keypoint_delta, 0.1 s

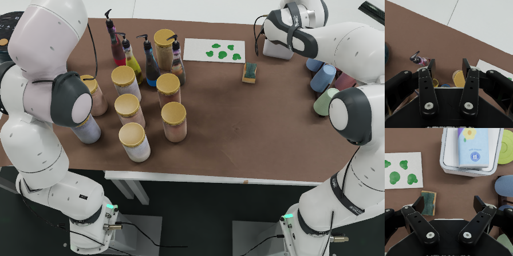R 344 880 841, 5 96 27, 99 -2 -10, 88. L -198 625 894, -16 88 45, 93 -1 36, 47. Camera 1077, 0 90 44, 100 0 0

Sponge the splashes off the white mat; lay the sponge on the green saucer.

R483522471511493524501494515 L547499504476484522495488517
